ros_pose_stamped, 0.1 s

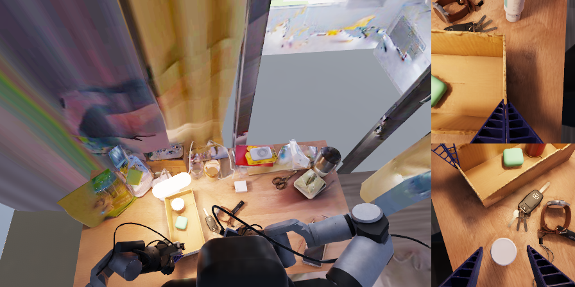R 235 -43 117, 22 54 -81, 93 -37 0, 61. L 209 156 65, 14 -63 -76, -98 -22 0, 3. Camera 52 11 1235, 49 -2 -87, -8 -100 -2
right_pose: {position: {x: 0.2352, y: -0.0427, z: 0.1171}, orientation: {x: -0.788, y: -0.534, z: -0.254, w: 0.173}}
right_gripper: {position: 0.0605}
left_pose: {position: {x: 0.2088, y: 0.1563, z: 0.0655}, orientation: {x: 0.734, y: -0.586, z: 0.268, w: 0.214}}
left_gripper: {position: 0.0032}

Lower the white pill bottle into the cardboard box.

right_pose: {position: {x: 0.2319, y: -0.0474, z: 0.1173}, orientation: {x: -0.787, y: -0.535, z: -0.253, w: 0.173}}
right_gripper: {position: 0.0601}
left_pose: {position: {x: 0.2086, y: 0.1562, z: 0.0656}, orientation: {x: 0.734, y: -0.586, z: 0.268, w: 0.214}}
left_gripper: {position: 0.0000}
